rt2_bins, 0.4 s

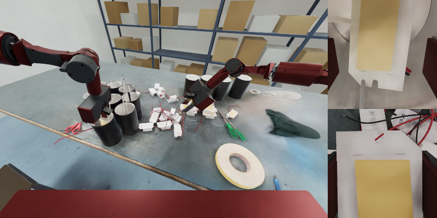R 555 -115 146, -3 61 -79, 100 8 3, 42. L 450 295 155, 1 22 -97, -100 6 1, 53. Base. Head 0 42. Camera 92 1 548, 74 0 -67, 0 -100 1

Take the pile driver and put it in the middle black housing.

0 113 159 154 159 130 112 255 132 116 172 117 136 150 110 128 128 128 128 128
